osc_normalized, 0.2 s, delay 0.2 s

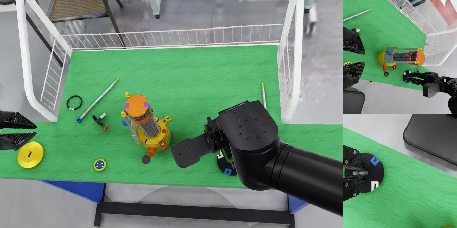R 390 -196 41, 0 0 -100, 89 46 0, 6. L 365 230 263, 26 -73 -64, -94 -33 0, 15. Camera 160 -200 874, 38 19 -91, 10 -98 -16

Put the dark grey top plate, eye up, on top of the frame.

[0.003, 0.000, 0.072, 0.002, -0.003, 0.002, 1.00, 0.000, 0.000, 0.000, 0.000, 0.000, 0.000, 0.66]
